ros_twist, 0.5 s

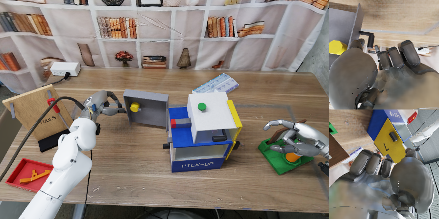R 448 -266 216, -1 93 -37, -100 -1 1, 58, tips -64 -122 239, -60 -192 240, -21 -135 138, -1 -137 134, 13 -143 127. L 646 249 135, 33 -46 -83, 80 61 -1, 34, tips -66 143 218, -65 187 218, -33 154 123, -15 157 118, 1 164 112. Camera 107 65 789, 63 0 -78, 0 -100 0

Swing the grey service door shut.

right_twist: {linear: {x: 0.000, y: 0.000, z: 0.000}, angular: {x: 0.00, y: 0.00, z: 0.00}}
right_gripper: {position: 0.060}
right_thumb: {thumb_x: 0.000, thumb_y: 0.000, thumb_z: 0.000}
right_index: {index_x: 0.000, index_y: 0.000, index_z: 0.000}
right_middle: {middle_x: 0.000, middle_y: 0.000, middle_z: 0.000}
right_ring: {ring_x: 0.000, ring_y: 0.000, ring_z: 0.000}
right_little: {little_x: 0.000, little_y: 0.000, little_z: 0.000}
left_twist: {linear: {x: 0.001, y: -0.003, z: -0.003}, angular: {x: 0.00, y: 0.00, z: 0.00}}
left_gripper: {position: 0.033}
left_thumb: {thumb_x: 0.000, thumb_y: 0.000, thumb_z: 0.000}
left_index: {index_x: 0.000, index_y: 0.000, index_z: 0.000}
left_middle: {middle_x: 0.000, middle_y: 0.000, middle_z: 0.000}
left_ring: {ring_x: 0.000, ring_y: 0.000, ring_z: 0.000}
left_little: {little_x: 0.000, little_y: 0.000, little_z: 0.000}
